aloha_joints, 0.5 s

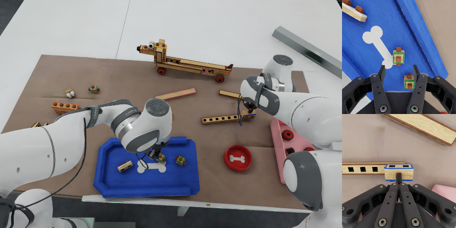R joints 30 14 -30 -116 9 128 -14, 587 -378 74, 1 0 -100, 18 -98 0, 0. L joints -79 -7 28 -134 4 128 -115, 334 49 102, 0 0 -100, 90 -43 0, 58. Camera 0 -1 975, 51 1 -86, 6 -100 2
[-1.377, -0.117, 0.483, -2.338, 0.073, 2.230, -2.015, 0.66, 0.528, 0.250, -0.532, -2.030, 0.162, 2.240, -0.244, 0.00]

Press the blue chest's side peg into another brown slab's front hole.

[-1.375, -0.128, 0.483, -2.341, 0.077, 2.223, -2.016, 0.66, 0.531, 0.234, -0.536, -2.043, 0.151, 2.237, -0.236, 0.01]
